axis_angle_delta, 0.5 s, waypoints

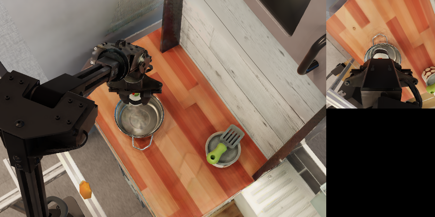R 241 175 74, -2 -2 -100, 83 -55 -1, 25. Camera 115 -129 848, 19 31 -93, 85 -52 0

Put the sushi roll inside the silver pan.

position: -1.0 -2.4 -1.6; rotation: 0.62 -0.71 -0.35 1.5; gripper: 1.8
